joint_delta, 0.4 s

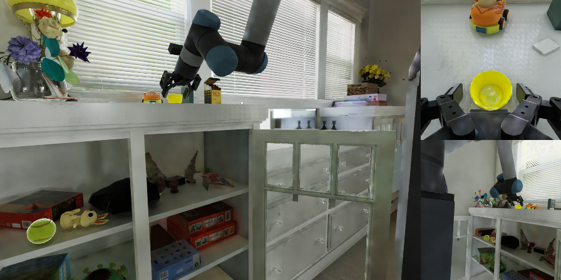R joints -195 -46 111 -203 -92 2, 719 -62 422, 71 -22 -67, -30 -95 0, 76. Camera 120 539 349, 59 -80 -11, -81 -59 -2

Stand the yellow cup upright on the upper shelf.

R499507489503497503459
